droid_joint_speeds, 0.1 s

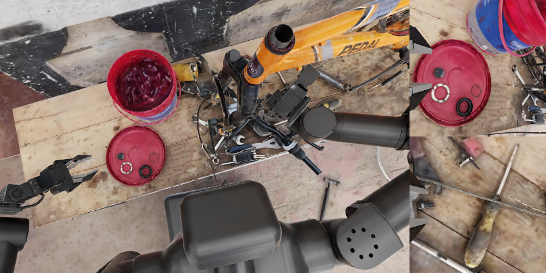R joints -84 -70 104 -138 -157 -34 -76, 370 -254 66, 18 -9 -98, -78 -62 -9, 31. L joints 83 62 66 -124 32 -2 -57, 283 360 124, 29 -66 -69, -95 -24 -17, 37. Camera 165 24 969, 16 -3 -99, -19 -98 0

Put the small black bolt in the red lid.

[-0.22, 0.24, 0.20, 0.13, -0.25, -0.31, -0.15, 0.72, 0.00, 0.00, 0.00, 0.00, 0.00, 0.00, 0.00, 0.64]
